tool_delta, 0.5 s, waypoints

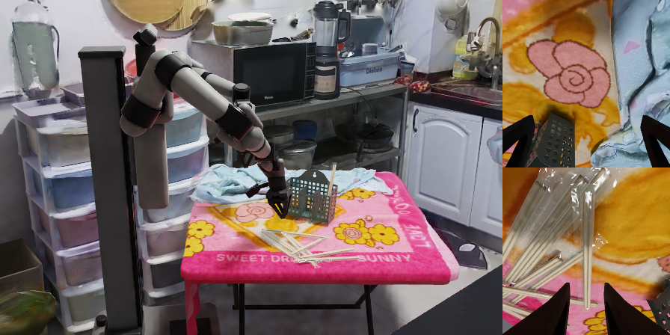R 107 793 1730, 20 98 -6, 28 0 96, 29. L -26 682 1942, -1 100 1, -16 -1 99, 89. Camera 871, 0 34 94, 100 0 0

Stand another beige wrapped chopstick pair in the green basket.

R512501564500499501501 L500500500500500500499
